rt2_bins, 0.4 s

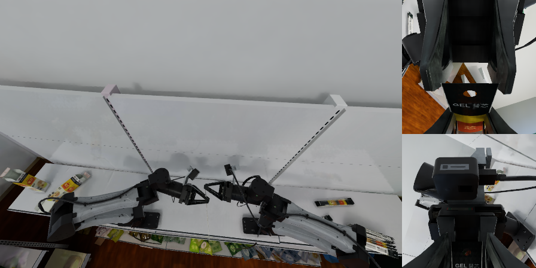R 84 -27 297, 17 99 -3, 41 -10 -90, 32. L 42 -19 277, -25 -97 -3, -41 8 91, 24. Camera -121 -12 882, 62 3 -78, 5 -100 0

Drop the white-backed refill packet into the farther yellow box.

0 127 121 128 128 129 128 174 129 133 128 128 127 128 210
